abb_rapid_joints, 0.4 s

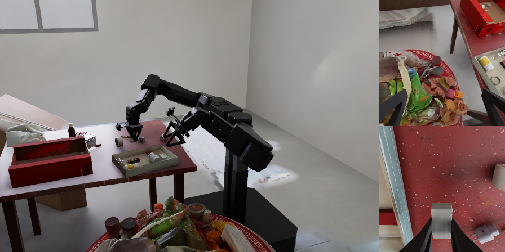R joints -108 39 111 -103 -115 -47 73, 559 -192 84, 0 0 -100, 21 -98 0, 23. L joints 94 -72 -66 132 85 50 -69, 511 291 256, 78 -14 -61, -17 -98 0, 99. Torso joints 204. Base. Camera 898 1558 803, -34 -88 -34, -93 36 0
T_ROB_R: MoveAbsJ [-108.3,38.6,110.7,-103.1,-115.1,-47.0,72.5], vmax, fine, tool0;
T_ROB_R: g_MoveTo 23.1;
T_ROB_L: MoveAbsJ [94.0,-71.6,-65.6,132.4,85.4,50.2,-69.4], vmax, fine, tool0;
T_ROB_L: g_MoveTo 99.2;
Set_torso [204.4];
Set_base [0.0,0.0,0.0];

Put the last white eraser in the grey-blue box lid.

T_ROB_R: MoveAbsJ [-108.3,30.4,108.3,-97.3,-117.4,-50.6,73.0], vmax, fine, tool0;
T_ROB_R: g_MoveTo 0.0;
